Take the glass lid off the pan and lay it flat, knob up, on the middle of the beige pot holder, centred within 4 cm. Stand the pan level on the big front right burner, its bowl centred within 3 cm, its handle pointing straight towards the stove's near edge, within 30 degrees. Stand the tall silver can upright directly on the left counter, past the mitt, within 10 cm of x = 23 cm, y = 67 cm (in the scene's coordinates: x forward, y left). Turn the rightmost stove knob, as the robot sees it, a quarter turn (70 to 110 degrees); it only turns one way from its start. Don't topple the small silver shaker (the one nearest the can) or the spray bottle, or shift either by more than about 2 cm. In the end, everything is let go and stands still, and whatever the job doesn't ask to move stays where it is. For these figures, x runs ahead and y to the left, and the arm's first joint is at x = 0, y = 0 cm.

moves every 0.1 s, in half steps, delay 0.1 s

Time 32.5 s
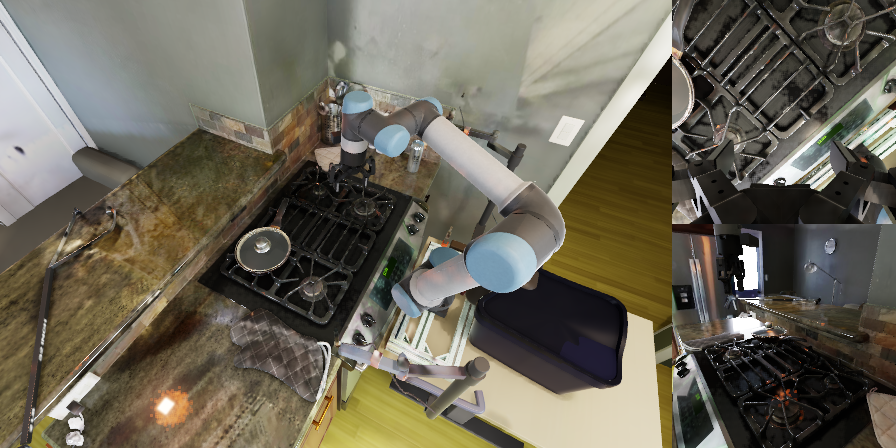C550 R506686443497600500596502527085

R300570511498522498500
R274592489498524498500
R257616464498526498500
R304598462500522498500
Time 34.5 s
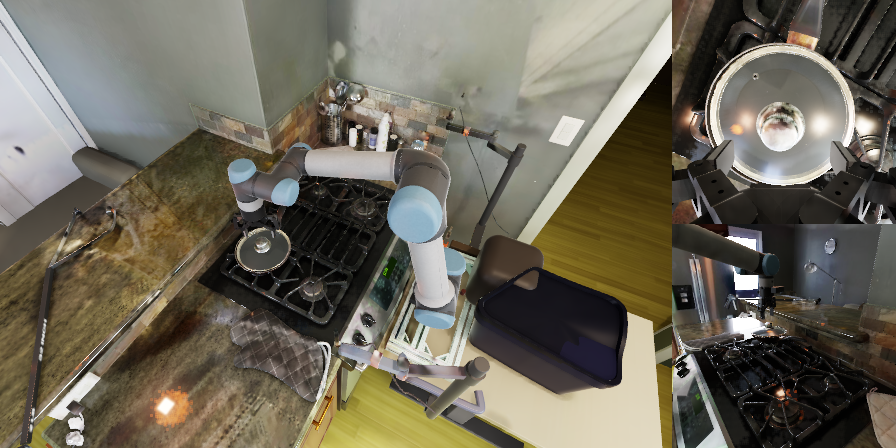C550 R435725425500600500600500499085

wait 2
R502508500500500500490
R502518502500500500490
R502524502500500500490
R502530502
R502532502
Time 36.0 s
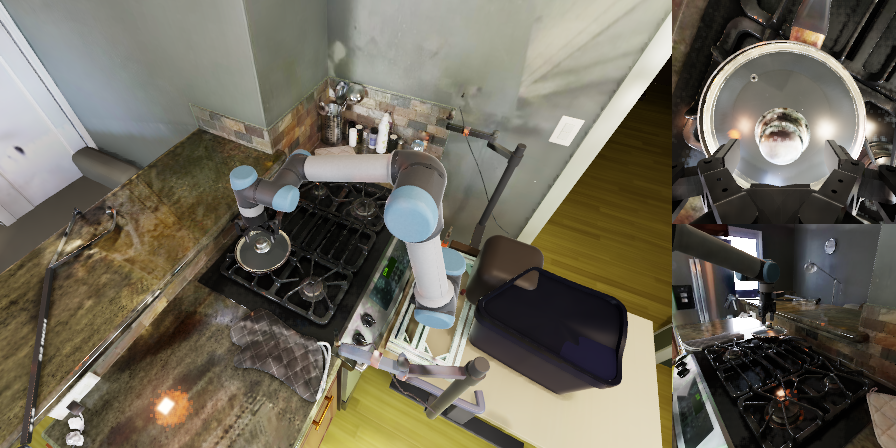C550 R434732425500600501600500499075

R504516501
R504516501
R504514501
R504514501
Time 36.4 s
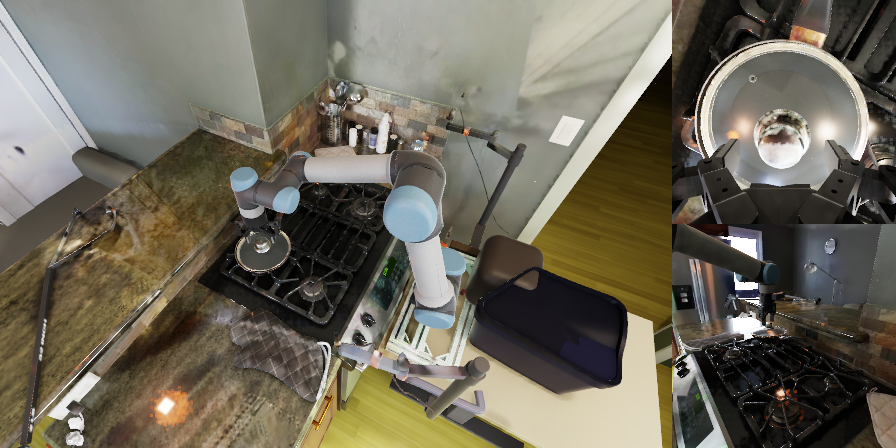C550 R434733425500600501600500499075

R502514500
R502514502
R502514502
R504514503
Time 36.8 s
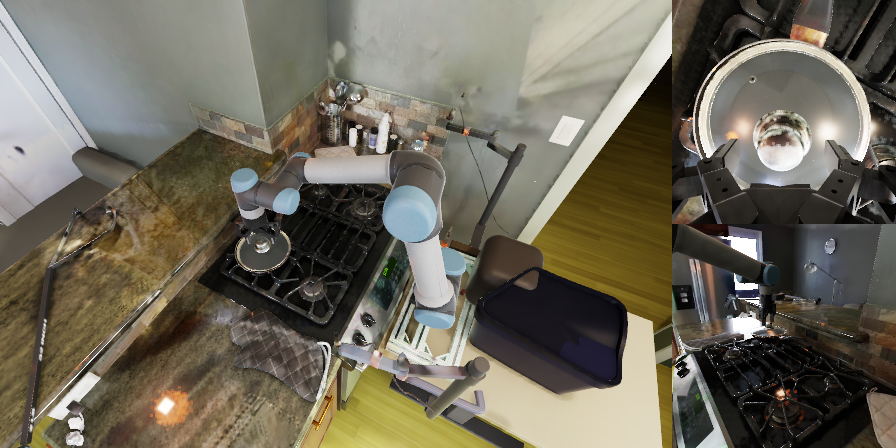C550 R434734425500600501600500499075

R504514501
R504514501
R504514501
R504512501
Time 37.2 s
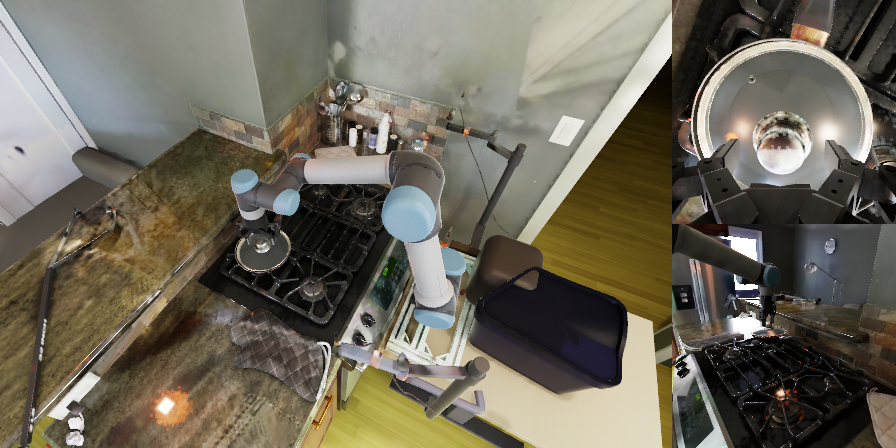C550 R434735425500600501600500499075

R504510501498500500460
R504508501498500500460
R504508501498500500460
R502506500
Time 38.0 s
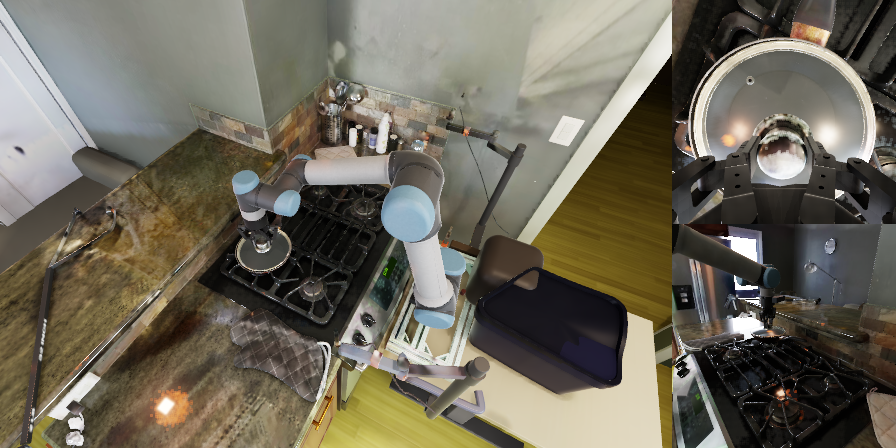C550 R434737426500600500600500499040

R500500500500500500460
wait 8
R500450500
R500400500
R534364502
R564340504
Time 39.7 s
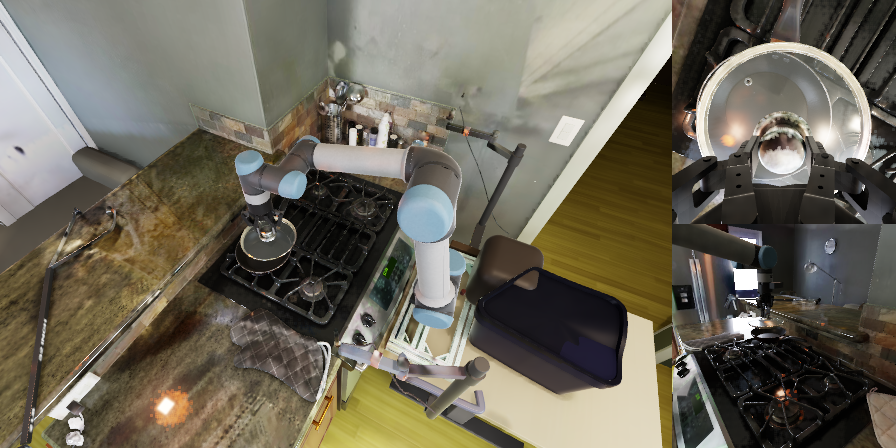C550 R442718426501600499600499499038

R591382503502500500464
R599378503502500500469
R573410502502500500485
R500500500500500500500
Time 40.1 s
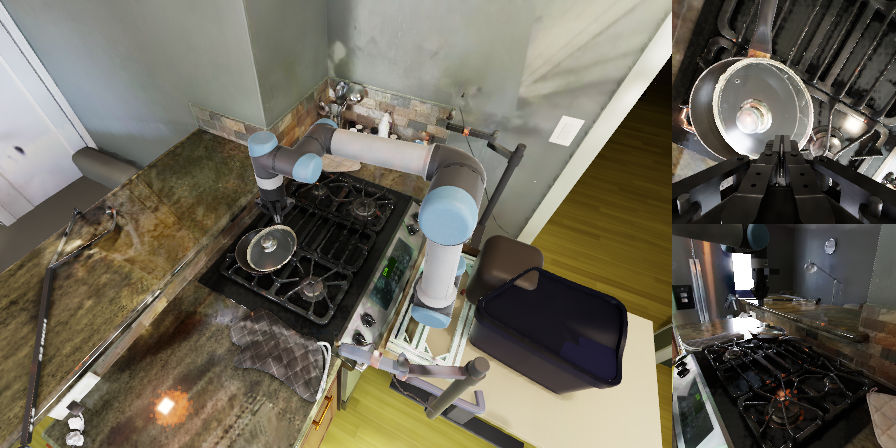C550 R455702427501600500600499499001

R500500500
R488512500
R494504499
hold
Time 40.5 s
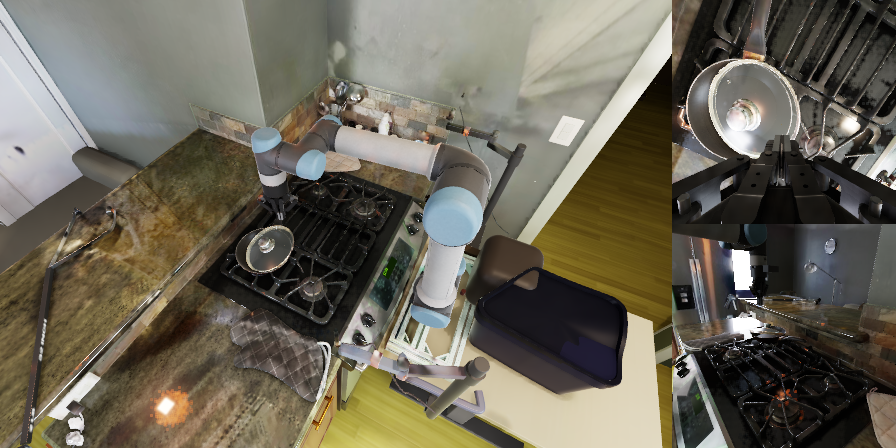C550 R455702427501600499600499499001

hold
hold
R493506497501500496540
R485514495502500492540
R476524495502500490540
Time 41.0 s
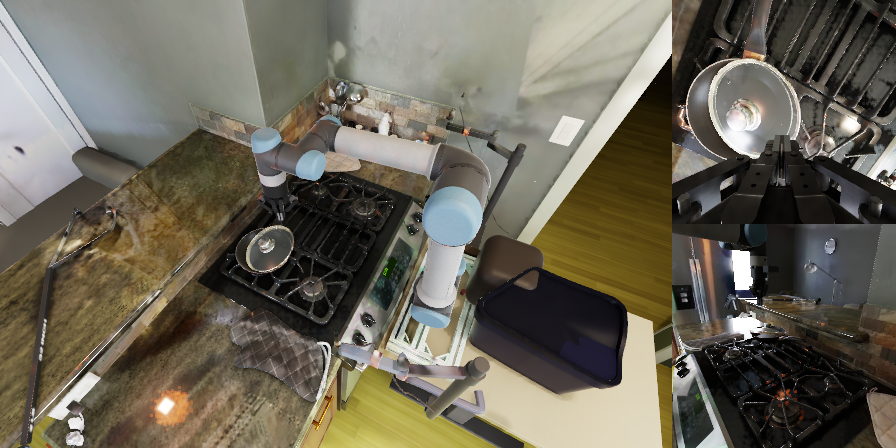C550 R455703427502600499600498499001

R472528495502500488540
R468530496505500487540
R468532496505498487540
R468532496505498487540
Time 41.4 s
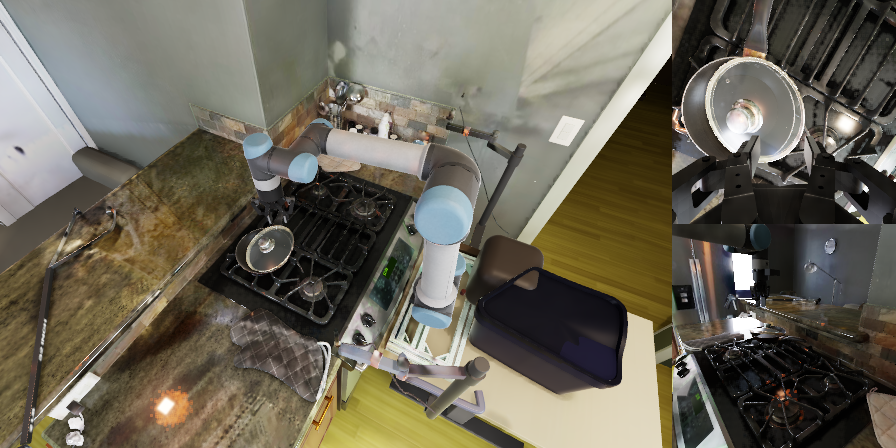C550 R451707427507600500600493499041

R472528497502498488540
R472528497502500488534
R470528496502500488521
R470530496503500486507
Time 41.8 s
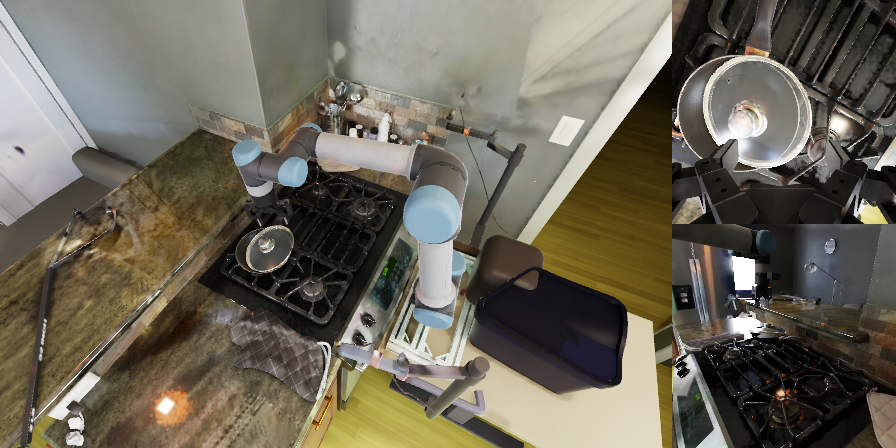C550 R448710426511599501599489500079

R468530496505500487500
R468532496505500487500
R466532496505500487500
R468532496505498487500
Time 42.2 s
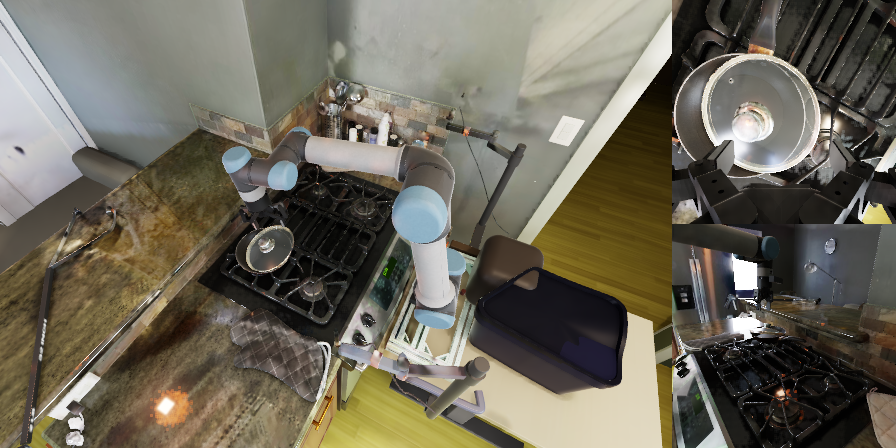C550 R445714426517599502599483499084

R470528496502498488500
R472526497502498488500
R474522497502500488500
R476520497502500490500
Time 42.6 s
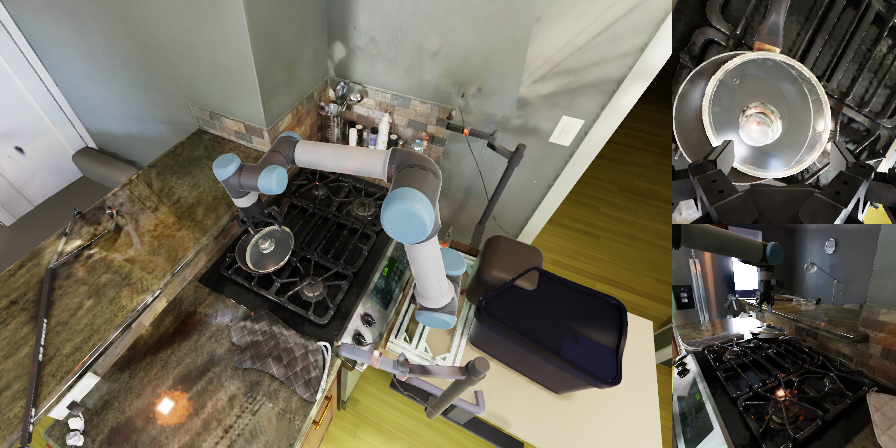C550 R441719425522597504597477500084

R478518498504500491500
R480518498503500493500
R482516499503500493500
R484514497502500492500
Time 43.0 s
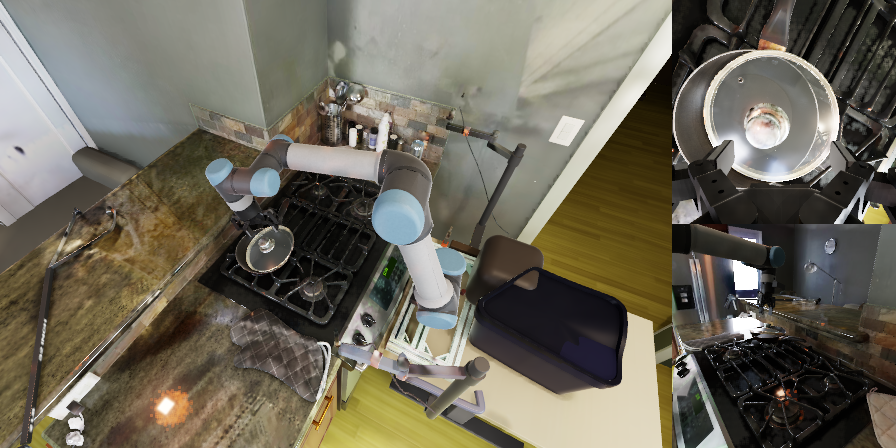C550 R439721425526597504597474499084

R484512497501500494500
R486510497
R488510498501500496500
R488508500503498496500
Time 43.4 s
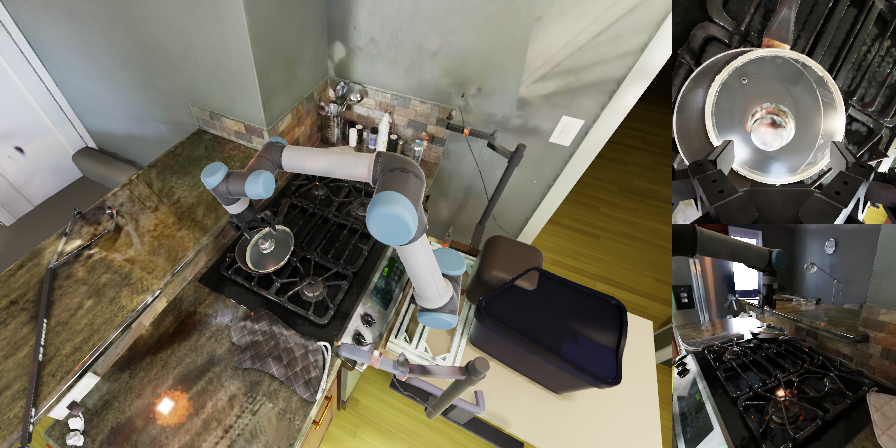C550 R437723425528596505596472499084

R490508500
R490506500503498496500
R490506498
R492504498501500496500
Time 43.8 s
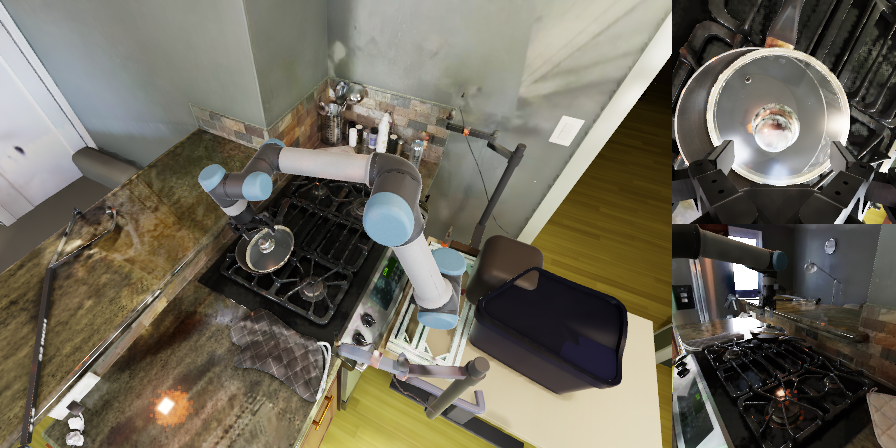C550 R436724425530595505595470499084

R492504498
R492504498
R492502498
R492502498501500496500
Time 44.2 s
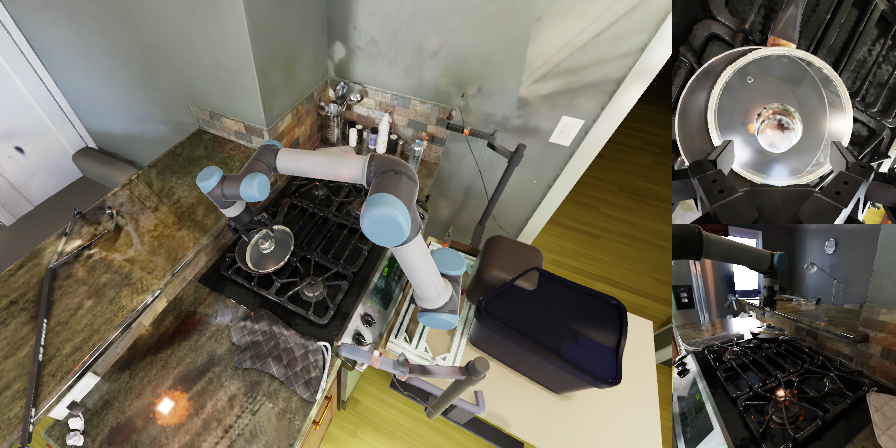C550 R435725424531595505595469499084

R492502498
R494502499
R494504501
R494504501
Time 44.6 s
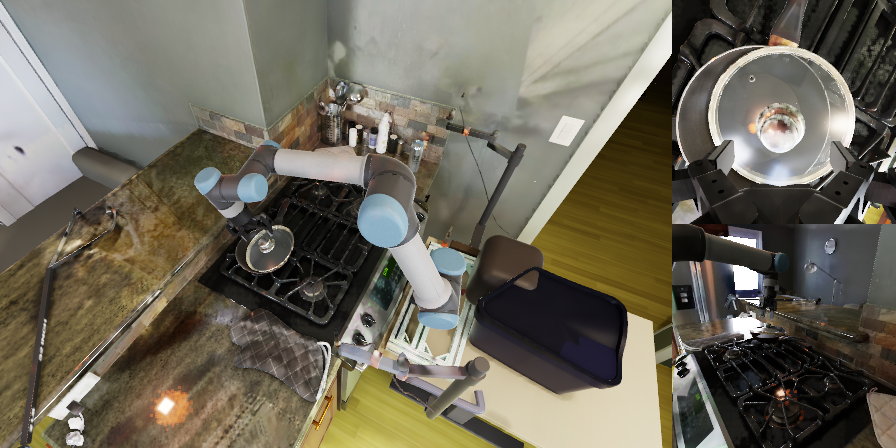C550 R435726424532595505595468499084

R492504500502500498500
R494502499
R494500499
hold
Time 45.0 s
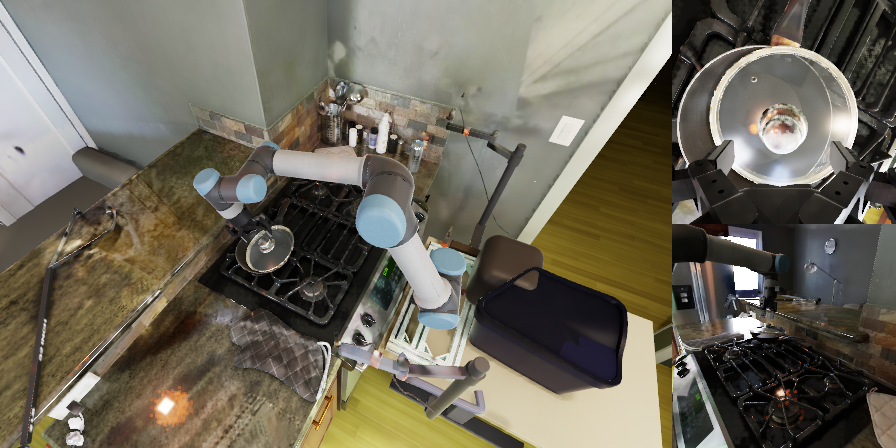C550 R434727424533594506594467499084

hold
hold
hold
hold
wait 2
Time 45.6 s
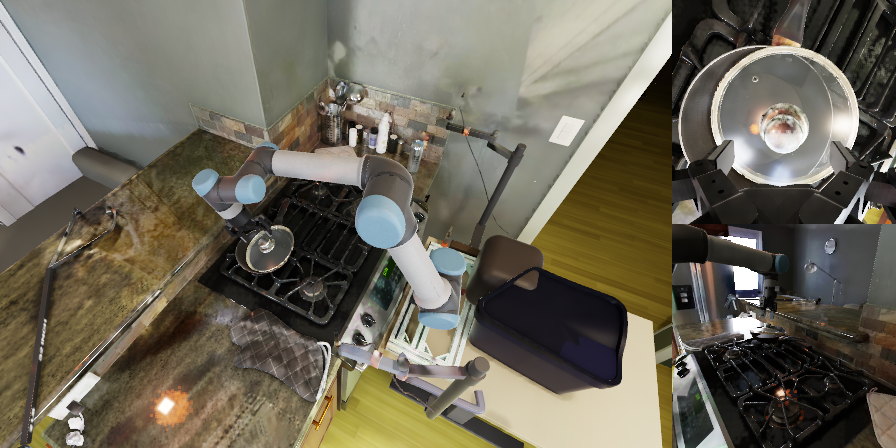C550 R434726424533594506594467499084

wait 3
R504508501500500500490
R508516502500500498490
R510522502500500498490
R512526502
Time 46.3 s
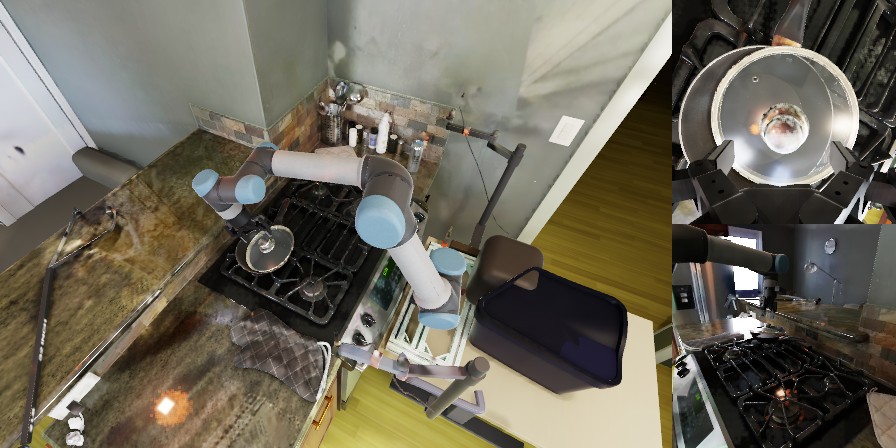C550 R434727424533594506594467499081

R512526502
R510524502
R509522504
R509518504
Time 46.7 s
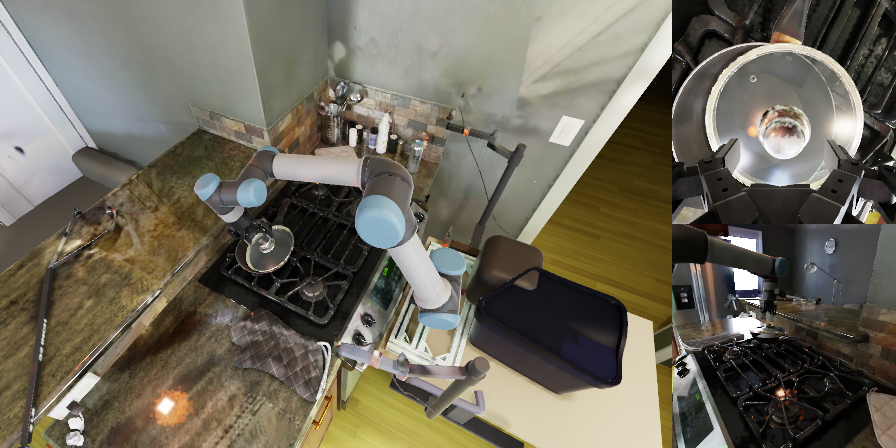C550 R435730424534594506594466499075

R509516504
R507512503
R507510503
R507508503
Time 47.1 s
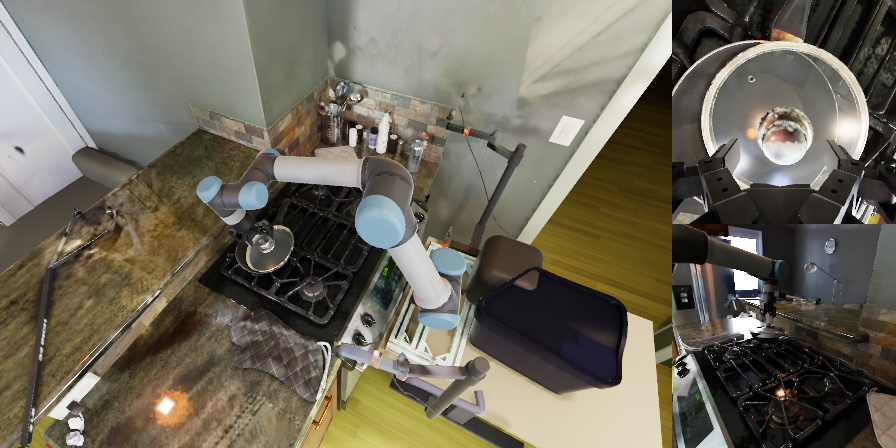C550 R436733424534594506594466499075

R507508503
R507506503
R506504503
R506504503
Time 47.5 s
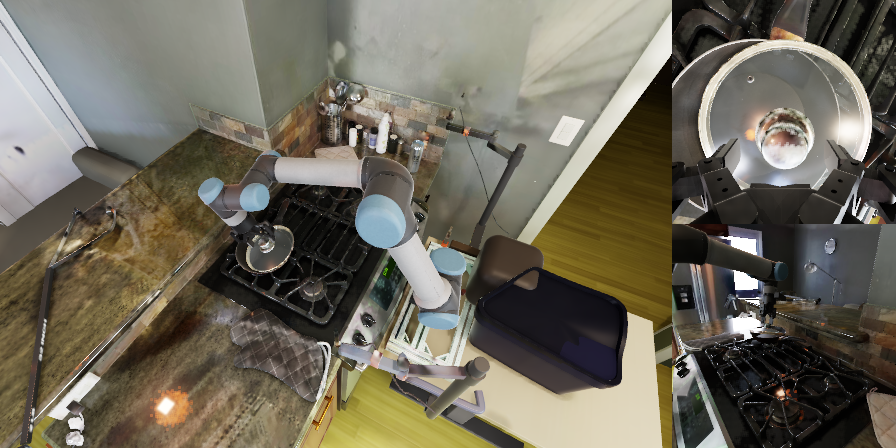C550 R436734424534594506594466499075

R506504503
R506504503
R506502503
R506502503
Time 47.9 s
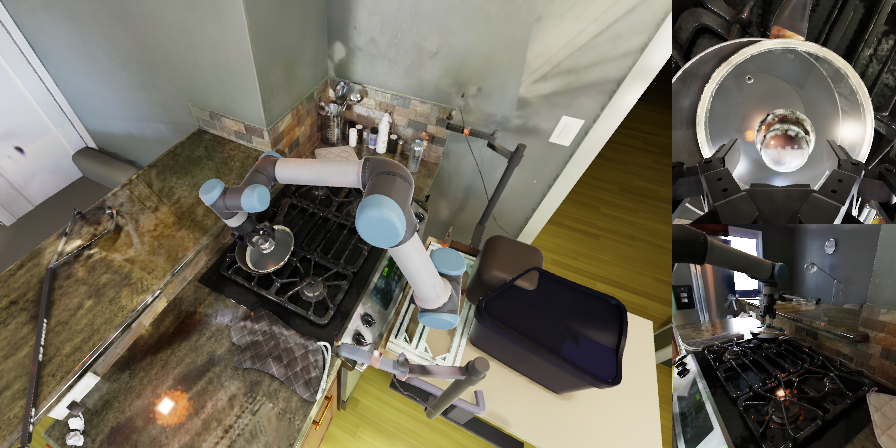C550 R436736424534594506594466499075

R506502503
R506502503
R506502503
R506502503
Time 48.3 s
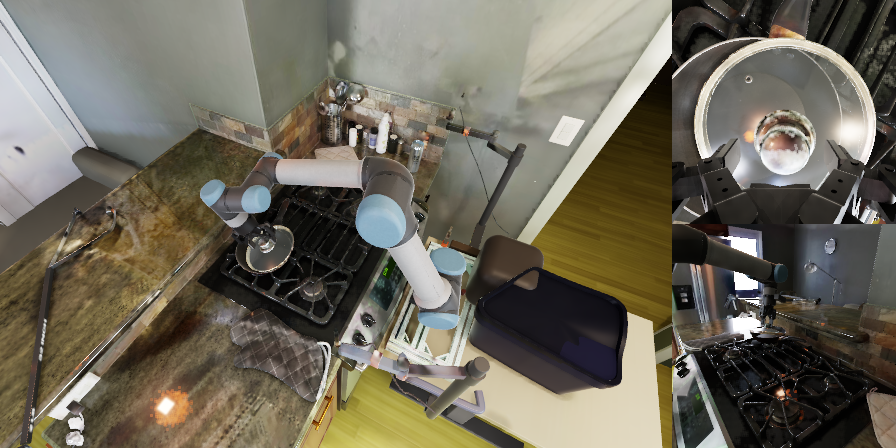C550 R437736425534594506594466499075

R506502503
R504500503500500500460
R504498503500500500460
R504496503500500500460
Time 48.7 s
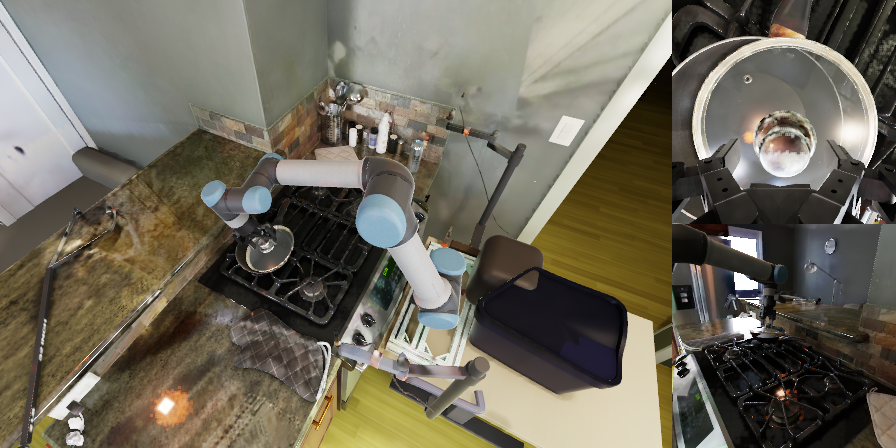C550 R437737425534594506594466499075

R504496503
R504496503500500500460
R502496502500500500460
R504496503500500500460
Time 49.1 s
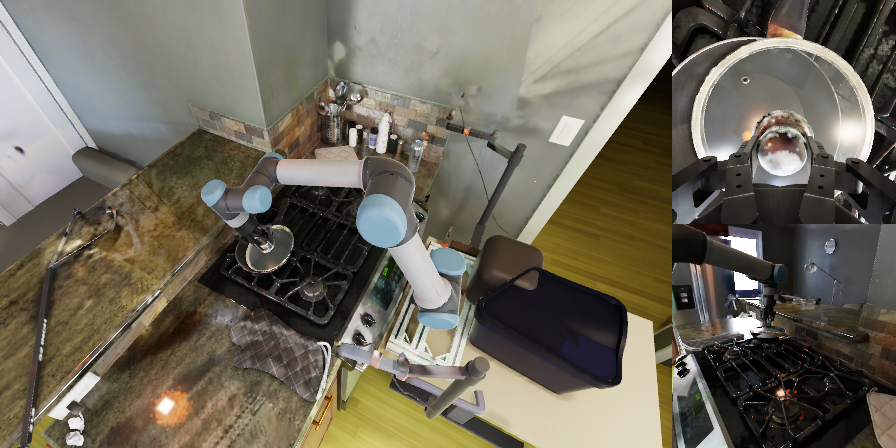C550 R437736425534594507594466499040

R502496502500500500460
R502496502500500500460
R502496502
R502496500
R500496500
R500496500
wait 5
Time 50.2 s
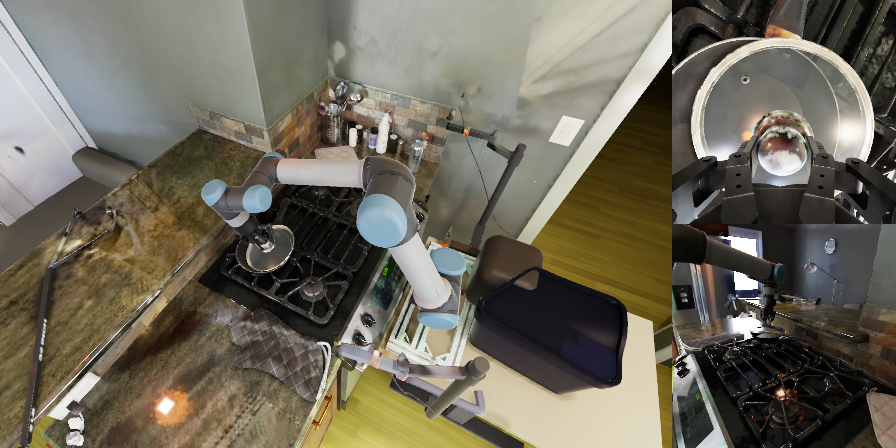C550 R438736425535594506594465499040

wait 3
R500470500
R500440500
R524410503498500510490
R548388503496500520490
R571376503494500529490
R587372504493500535490
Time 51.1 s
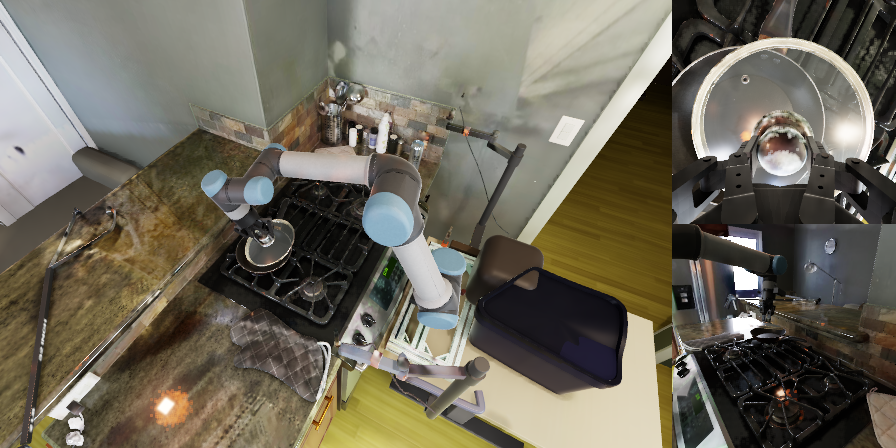C550 R440726425531595506595469499040

R595370504492500539490
R599370503492502541490
R599372503492502541490
R601372503492502541490
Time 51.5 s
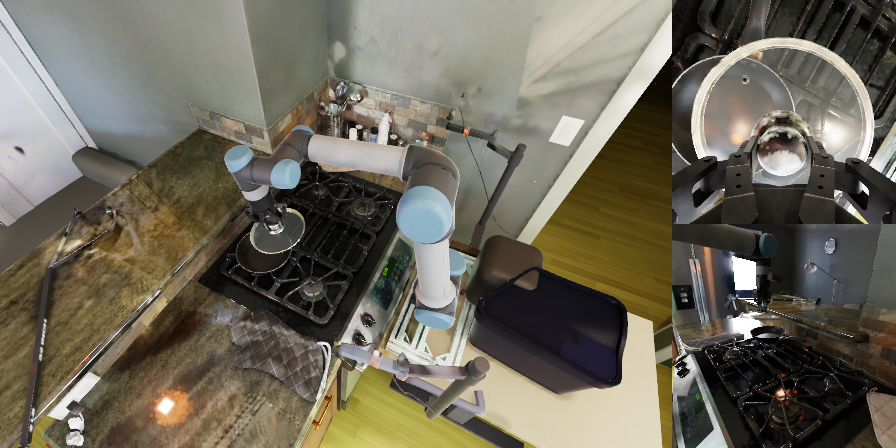C550 R450710426516599503599484500040

R577404503494500531490
R553436500496500522490
R531466500498500512490
R515488499499500506490
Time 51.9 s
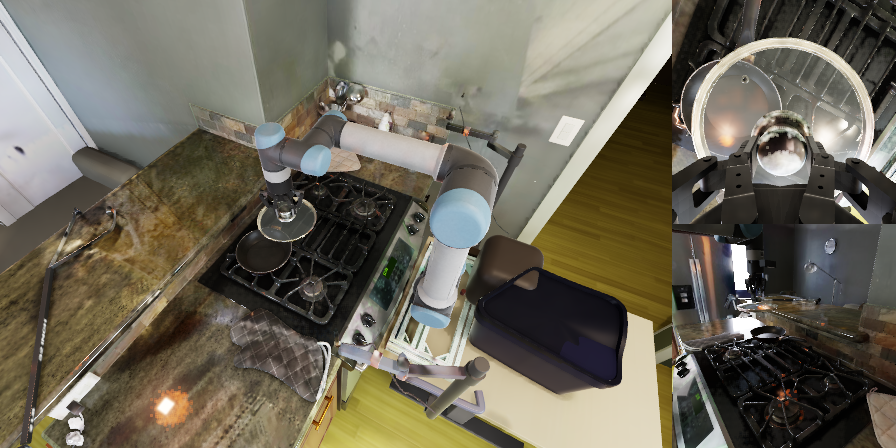C550 R460697427502600501600498499040

R506498499
R502504498
R500506498
R500506498
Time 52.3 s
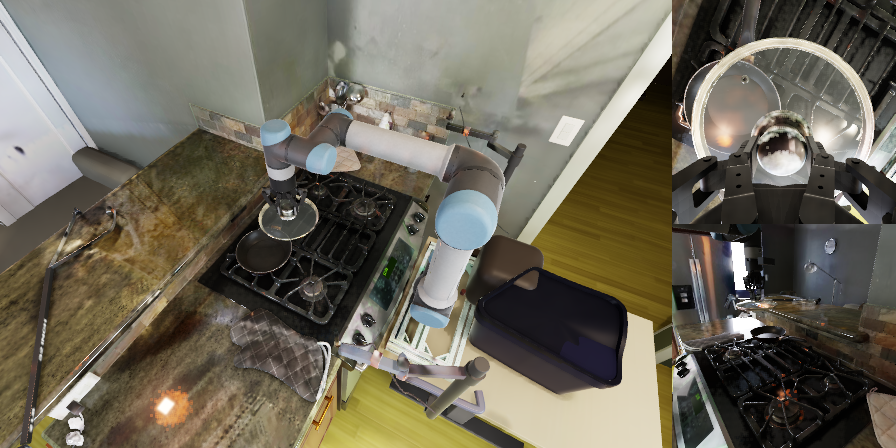C550 R461695426500600501600500499040

hold
hold
hold
hold
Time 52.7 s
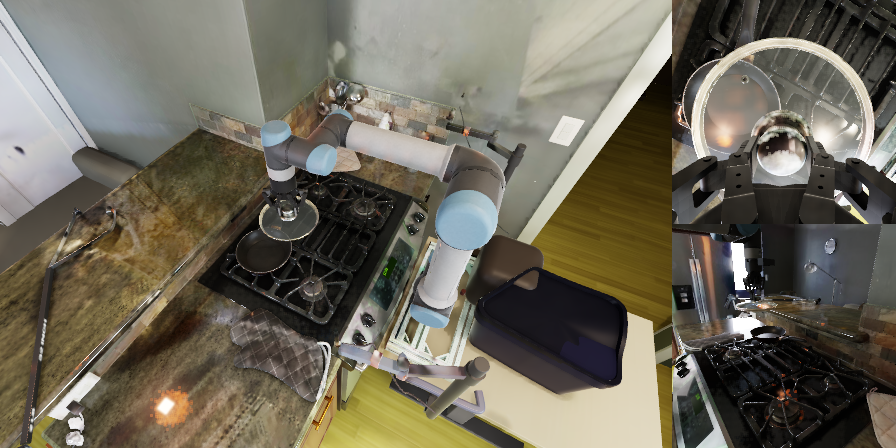C550 R461696426500600500600500499040

hold
R494502519500506500490
R486512573500520500490
R476530656500544500490
R477550756500572500490
R483546729500564500490
R503566806500584500490
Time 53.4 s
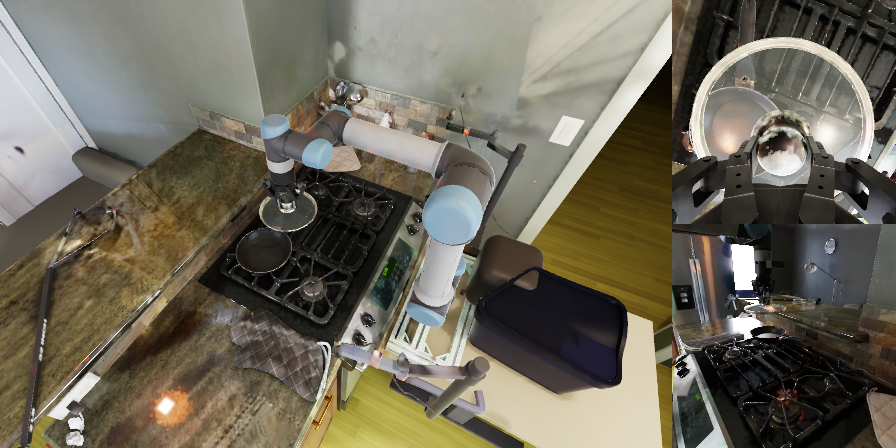C550 R459700446500600500598500480040

R510552736500564500490
R541574815500586500490
R540558746500566500490
R584584826500588500490
